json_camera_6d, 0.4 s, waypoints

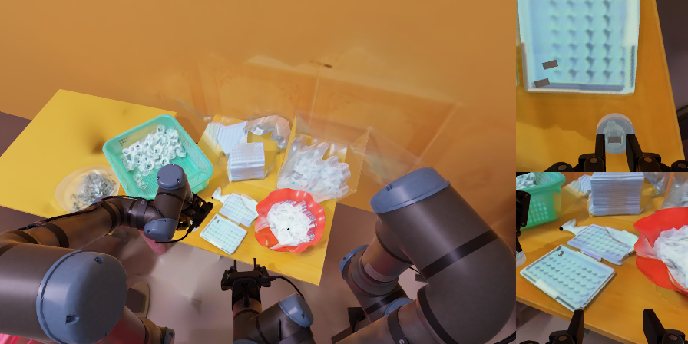R -39 279 972, -6 -41 91, 100 -7 4, 55. L -232 175 1100, 0 55 84, -51 72 -47, 21. Camera 1046, 0 -55 -84
{"right": {"position": [-0.039, 0.279, 0.972], "rotation": [-0.045, -0.908, -0.416, 0.997, -0.066, 0.035], "gripper": 0.055}, "left": {"position": [-0.232, 0.175, 1.100], "rotation": [0.860, 0.427, -0.280, -0.510, 0.721, -0.469], "gripper": 0.021}}

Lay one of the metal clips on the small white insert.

{"right": {"position": [-0.039, 0.278, 0.972], "rotation": [-0.045, -0.908, -0.417, 0.997, -0.066, 0.037], "gripper": 0.054}, "left": {"position": [-0.232, 0.160, 1.079], "rotation": [0.863, 0.423, -0.277, -0.506, 0.722, -0.472], "gripper": 0.050}}
